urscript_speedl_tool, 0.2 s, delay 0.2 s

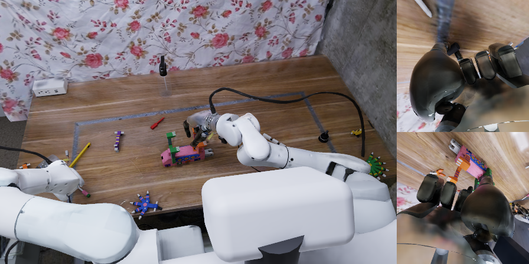R -26 888 668, -32 95 -8, 24 0 -97, 28, tips 1 -152 238, 2 -188 239, 9 -149 145, 31 -152 139, 49 -153 126. L -506 1051 633, 8 97 24, -95 0 32, 14, tips -29 159 223, -30 184 221, -17 158 128, 3 162 122, 21 171 111. Camera 1060, 0 78 62, 100 0 0

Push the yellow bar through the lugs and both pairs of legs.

speedl(in_tool([-0.035, 0.008, -0.016, 0.14, 0.32, -0.48]), a=5) # right
rq_move(196) # right
set_thumb([0.000, 0.000, 0.000]) # right
set_index([0.000, 0.000, 0.000]) # right
set_middle([0.000, 0.000, 0.000]) # right
set_ring([0.000, 0.000, 0.000]) # right
set_little([0.000, 0.000, 0.000]) # right
speedl(in_tool([-0.092, -0.018, -0.069, 0.09, 0.01, 0.27]), a=5) # left
rq_move(255) # left
set_thumb([0.000, 0.000, 0.000]) # left
set_index([0.000, 0.000, 0.000]) # left
set_middle([0.000, 0.000, 0.000]) # left
set_ring([0.000, 0.000, 0.000]) # left
set_little([0.000, 0.000, 0.000]) # left
